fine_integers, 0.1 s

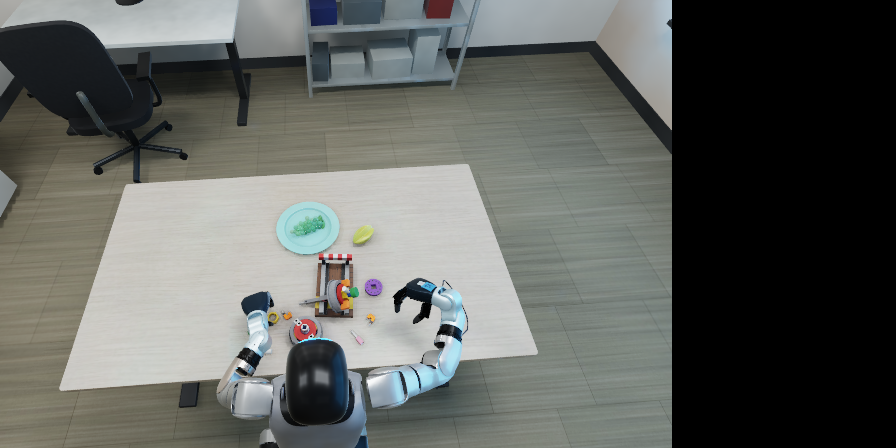R 228 -259 149, -63 53 -57, 65 76 -1, 46, tips -56 54 113, -54 108 120, -62 49 36. L 308 162 37, -1 -19 -98, 100 0 -1, 51, tips 5 50 125, 5 112 132, 42 42 54. Camera -154 -32 1215, 56 -3 -83, -7 -100 -1
22849,-25908,14912,-7677,-20639,-3905,4575,-5633,5433,11294,-5392,10847,12037,-6197,4883,3588,30786,16194,3729,21273,21256,-2077,5133,480,5038,12486,533,11185,13204,4181,4182,5412

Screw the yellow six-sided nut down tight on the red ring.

22847,-25928,14937,-7691,-20643,-3912,4920,-5633,5433,11294,-5376,10788,12036,-6196,4883,3586,30481,15920,2484,21493,21254,-1911,5728,463,5114,12484,518,11129,13199,4181,4182,5408
